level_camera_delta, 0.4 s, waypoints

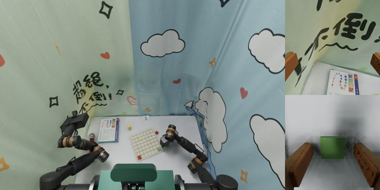R 176 1154 450, -1 100 0, 85 1 53, 40. L -440 823 538, -6 41 91, 96 -22 16, 72. Camera 1174, -2 76 64, 100 2 0

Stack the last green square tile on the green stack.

R500504500500500500478 L500500500
